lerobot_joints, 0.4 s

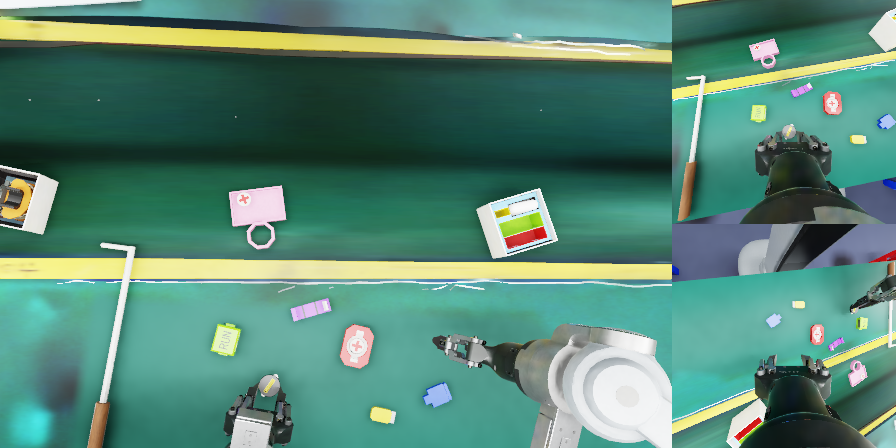R joints 12 21 -75 116 -27 26 -50, 346 -215 93, 5 29 -96, 23 93 29, 57. L joints 1 -50 81 -130 -126 -4 -76, 278 69 55, 30 -6 -95, -19 -98 0, 33. Camera 430 12 868, 13 -6 -99, 0 -100 6
{"right_j1.pos": 11.7, "right_j2.pos": 21.1, "right_j3.pos": -75.4, "right_j4.pos": 116.3, "right_j5.pos": -26.6, "right_j6.pos": 25.6, "right_j7.pos": -49.8, "right_grip.pos": 56, "left_j1.pos": 0.9, "left_j2.pos": -49.5, "left_j3.pos": 81.0, "left_j4.pos": -129.6, "left_j5.pos": -125.9, "left_j6.pos": -3.9, "left_j7.pos": -76.2, "left_grip.pos": 32}

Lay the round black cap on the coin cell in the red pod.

{"right_j1.pos": 11.7, "right_j2.pos": 21.1, "right_j3.pos": -75.4, "right_j4.pos": 116.3, "right_j5.pos": -26.6, "right_j6.pos": 25.6, "right_j7.pos": -49.8, "right_grip.pos": 57, "left_j1.pos": 2.9, "left_j2.pos": -71.4, "left_j3.pos": 73.6, "left_j4.pos": -112.6, "left_j5.pos": -134.3, "left_j6.pos": -19.3, "left_j7.pos": -85.8, "left_grip.pos": 0}
